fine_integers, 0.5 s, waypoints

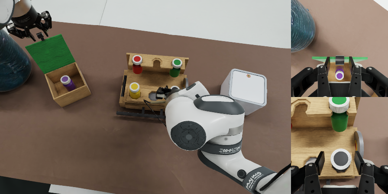R 520 -53 150, 70 2 -72, 1 -100 -1, 58. L 625 468 244, 21 16 -97, 59 -81 0, 45. Camera 181 24 777, 42 4 -91, 13 -99 1
51984,-5279,14967,-28964,-106,-11782,5827,62537,46774,24442,-28854,-9361,-3794,4460

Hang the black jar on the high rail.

51893,-5445,15126,-28971,-92,-11837,5878,62546,46779,24439,-28846,-9360,-3773,4414
